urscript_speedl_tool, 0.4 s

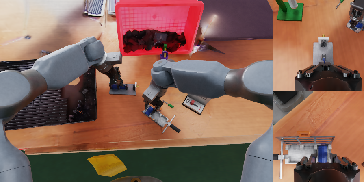R 75 883 313, -11 98 -15, -78 0 63, 35. L -62 848 435, 34 94 -2, -5 0 -100, 3. Camera 901, 1 90 43, 100 -1 0

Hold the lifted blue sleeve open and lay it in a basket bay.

speedl(in_tool([0.009, 0.003, -0.057, -0.04, 0.02, 0.03]), a=5) # right
rq_move(165) # right
speedl(in_tool([0.009, 0.001, -0.027, 0.00, 0.00, 0.00]), a=5) # left
rq_move(255) # left
